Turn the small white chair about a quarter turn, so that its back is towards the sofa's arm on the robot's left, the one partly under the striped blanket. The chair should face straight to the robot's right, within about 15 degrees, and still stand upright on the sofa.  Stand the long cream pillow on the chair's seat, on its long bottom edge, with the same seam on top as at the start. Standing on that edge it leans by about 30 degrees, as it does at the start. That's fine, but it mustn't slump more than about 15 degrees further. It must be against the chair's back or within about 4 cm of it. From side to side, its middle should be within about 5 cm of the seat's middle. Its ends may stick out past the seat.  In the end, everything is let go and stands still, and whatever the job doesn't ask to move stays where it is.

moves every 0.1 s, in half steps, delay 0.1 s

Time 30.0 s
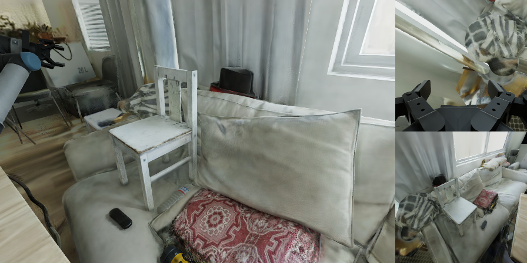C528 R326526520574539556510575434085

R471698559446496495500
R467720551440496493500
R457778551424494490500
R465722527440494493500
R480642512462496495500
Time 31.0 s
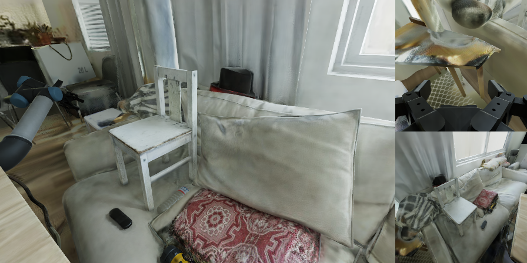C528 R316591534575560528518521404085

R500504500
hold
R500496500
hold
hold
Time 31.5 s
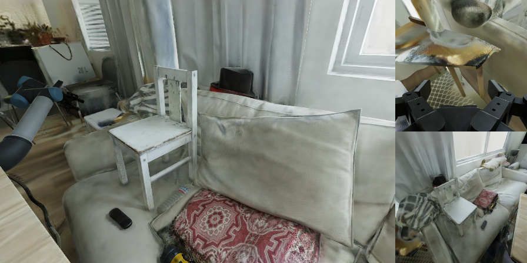C528 R316592534575560527518521404085

hold
R500468498508500500500
R502382488528500503500
R503262464554500505500
R506160424578500506500
R505256436556500503500
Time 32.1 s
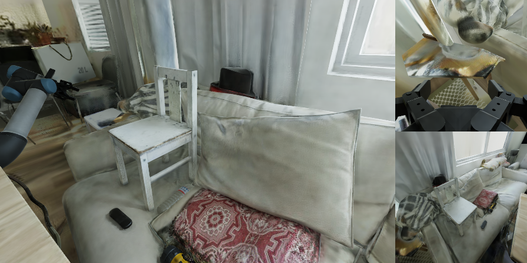C528 R316557529574552543518547414085

R508240402562500505500
R511212360570500505500
R511250374560500505500
R513288364552500503500
R511314362548500503500
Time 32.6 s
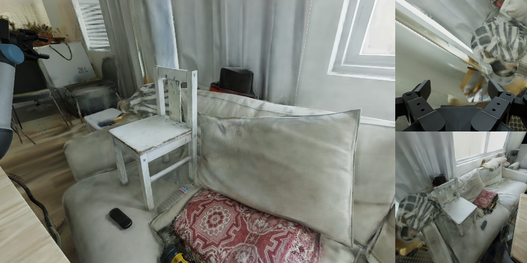C528 R318506506572531561515579441085

R513316356550500503500
R508418428522500502500
R503476476506500500500
R502492494
R502492494
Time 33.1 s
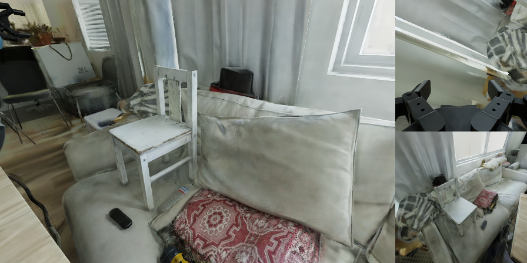C528 R319482488572518567514591460085

R502494496
R502494494
R502496498
hold
hold
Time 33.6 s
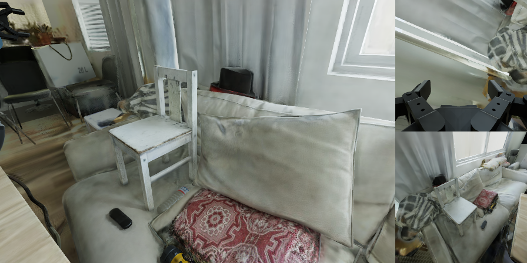C528 R319482488572518567514591460085

hold
hold
R512502502
R544512513498502504500
R593528526496502508500
R645546537494504512500
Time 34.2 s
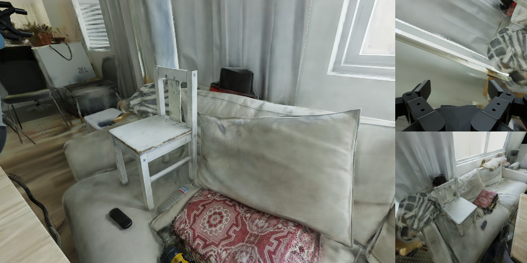C528 R327483489572520566512591460085

R691560536494506514500
R729576531492508518500
R762586511492510522500
R784594486493512526500
R795600456497512530500
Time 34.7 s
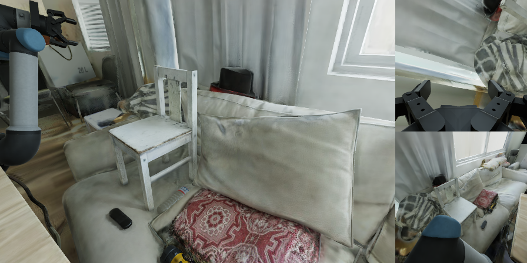C528 R380498492572534560496589455085

R687568466500508520500
R685568448502508522500
R706576420501510524500
R682566428502510522500
R662562415504510520500
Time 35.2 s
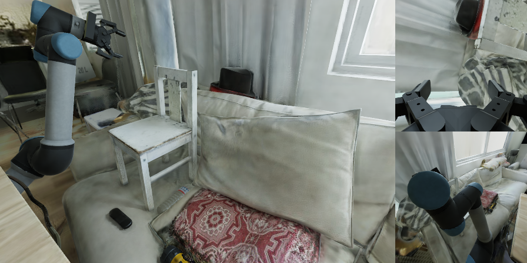C528 R429514476569546556476587457085

R668564394507510524500
R711576350511514530500
R673566360511512526500
R637556375512512520500
R600544402510508516500
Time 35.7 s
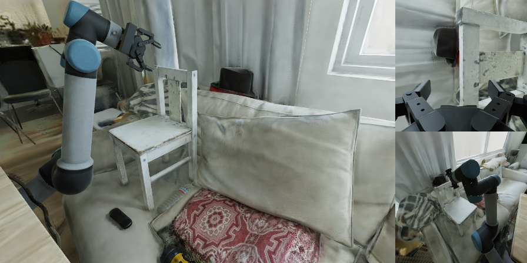C528 R465526448565554554457584467085

R561530439506506512500
R528518477502502506500
R510512496
R506512504
R504510502
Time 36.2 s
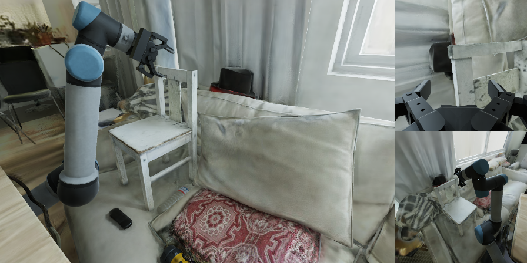C528 R472528440564555554453583471085

R504510504
R502506502
R502506502
hold
hold
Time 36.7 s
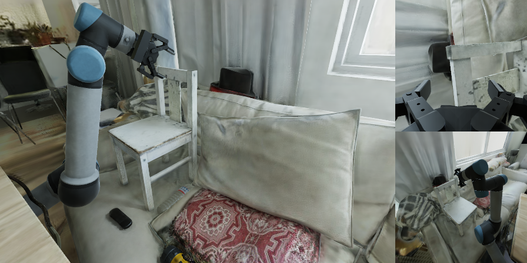C528 R473529440564555554453583470085

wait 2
R508506508
R516512514
R520518520
R520518520
R520518520
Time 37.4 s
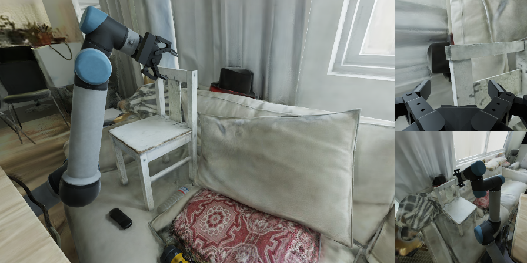C528 R476532443564555554453583470085

R520518520500500498500
R518516518
R520518518
R520516518
R522518520
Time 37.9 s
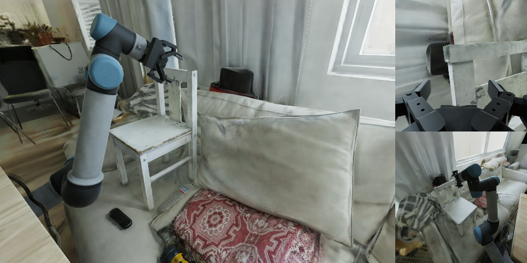C528 R480535447564555554453583470085

R520518518
R520518516
R516516516
R512510512
R510508510
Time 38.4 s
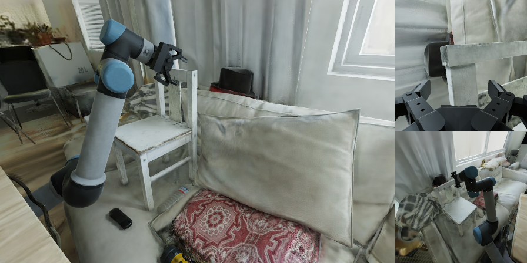C528 R484539451564555554453583470085

R512510508
R512510510
R510510510
R510508510
R510508508
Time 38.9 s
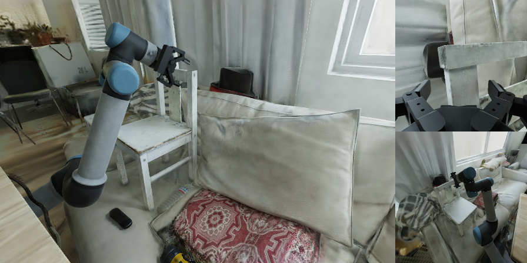C528 R486541452564555554453583470085

R508506508
R506504506
R504504506
R504502504
R506504506
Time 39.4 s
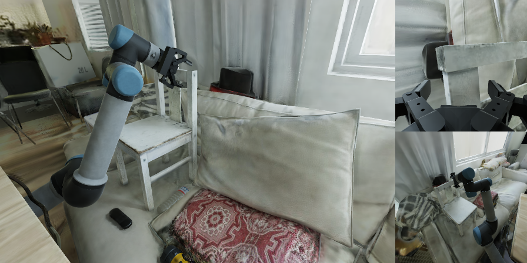C528 R488542454564555554453583470085

R506504506
R504502504
R502502504
R504502504
R504502504
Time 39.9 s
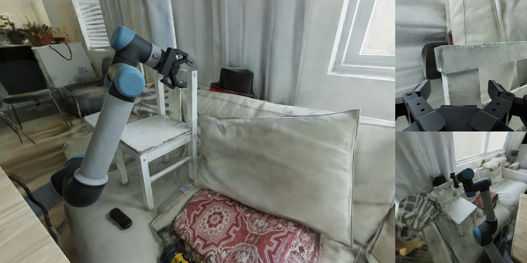C528 R489543454564555554453583470085

R504502504
R502500502
R504500504
R504500504
R504500504
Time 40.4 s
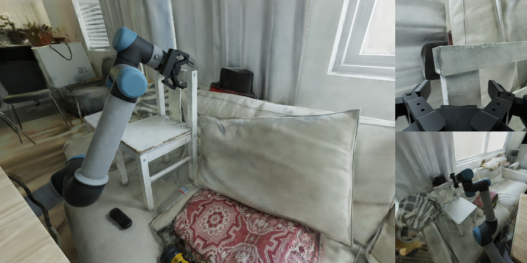C528 R490545456564555554453583470085

R500496502
R500498502
hold
R500496502500498498460
R500496502500498498460
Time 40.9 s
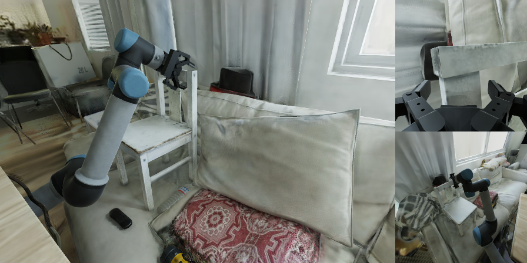C528 R490545456564555554453583470084

R500496500500500500460
R500498498500500500460
R500498498500500500460
R496492500500500498460
R498492498500500498469
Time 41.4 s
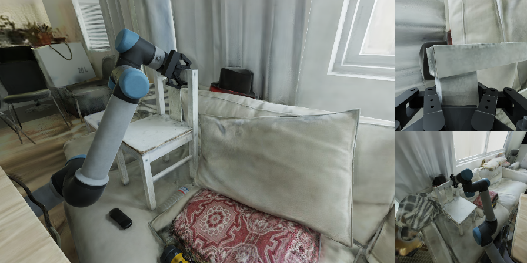C528 R490546456564555554453583470017

R498492498500500498483
R498490498502500498494
R498494498
R498494498
hold
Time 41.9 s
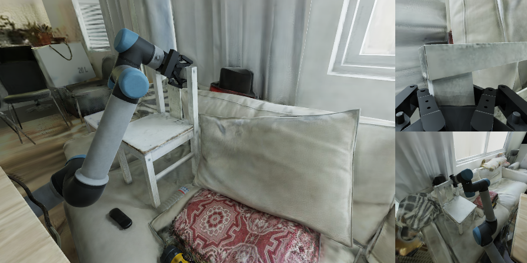C528 R490545456564555554454584470002

hold
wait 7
R492490502500498502499
R482480504
R470468503502496504499
R462462503504496504499
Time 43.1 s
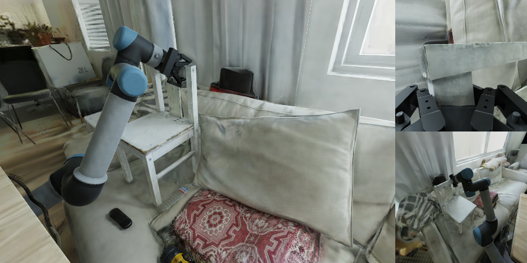C528 R489543456563555554453583470001

R456456503504494504499
R452454503502494502500
R444452505500492502500
R440452505500492502500
R434450505502492502500
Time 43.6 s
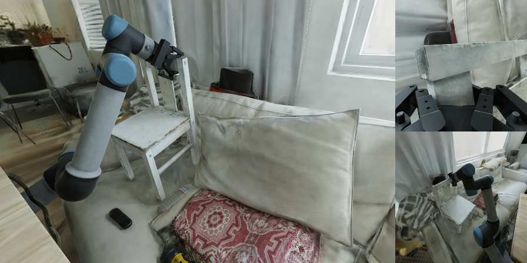C528 R480536457559556558452582469001

R430450505502492502500
R448462505500494500500
R470476501
R488486500
R490488500
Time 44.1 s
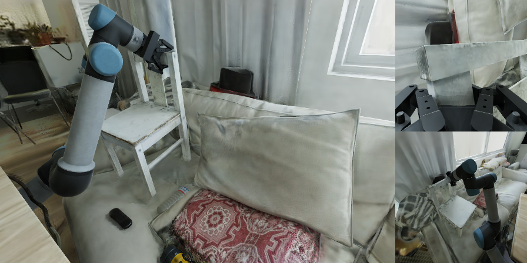C528 R471530458556557560453582467000

R492490500
R490488500
R492492500
R496494500
hold
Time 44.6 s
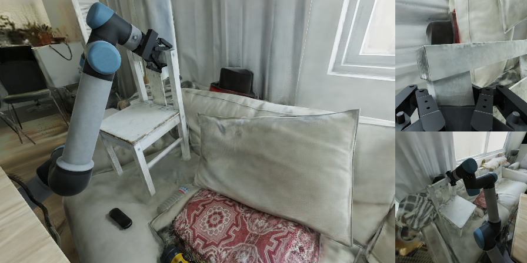C528 R470529458556557560453582467000

hold
hold
hold
R482492512500492498500
R433470541496474488500
R370444575495450476500
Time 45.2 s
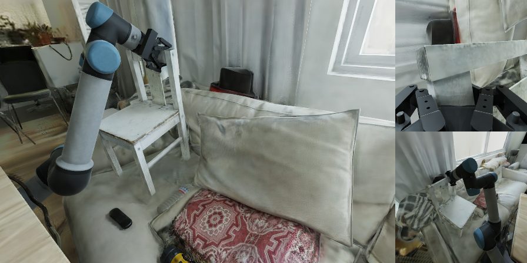C528 R468528459555556562455582465000

R320424594493432466500
R302418592495428464500
R320426572497436466500
R373448545499458476499
R440476519500480488500
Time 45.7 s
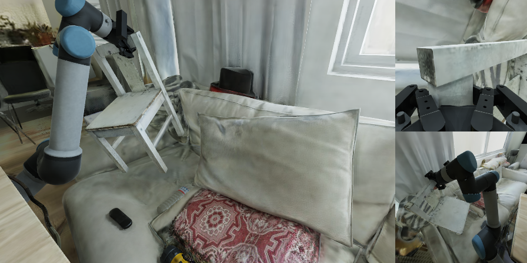C528 R428511478531548582501586450000

R484494504
hold
R502506502
R502506502
R504506502
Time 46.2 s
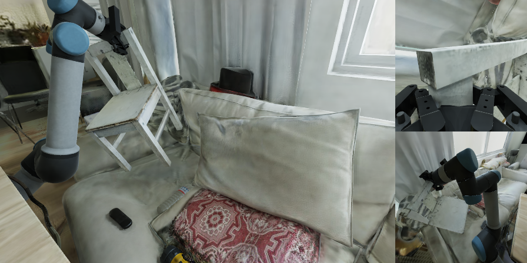C528 R425510478530547583504587450000

R504506502
R504506502
R502504502
R502502502
hold
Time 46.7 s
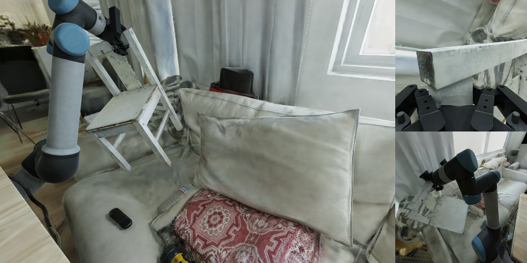C528 R425510479529547583503587450000

hold
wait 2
R496502500498498498500
R486508500494494498500
R470516499488486496500
R452524499484478496500
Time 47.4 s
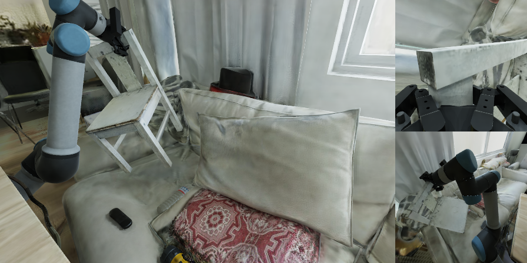C528 R424512479527550582506585447000

R434528497480468494500
R420530494478462494500
R408530490478456492500
R398530484480452494500
R390528480484450494500
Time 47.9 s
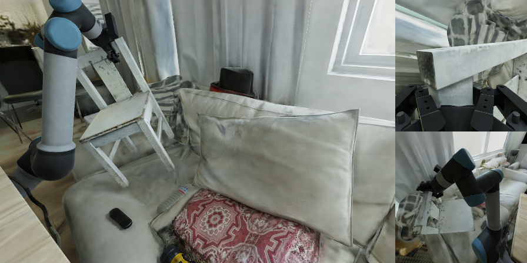C528 R407521478505563578528574439000

R386522476486448496500
R385518474490448496500
R387514470492450498500
R393510468496454498500
R403504468500458500500
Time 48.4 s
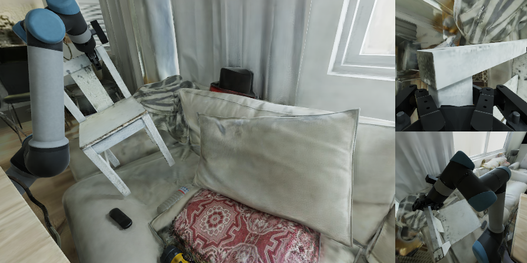C528 R382527472476569568552568449000

R413500470502462500500
R427498474504470502500
R444496479502478502500
R464494485502488502500
R482496494500494500500
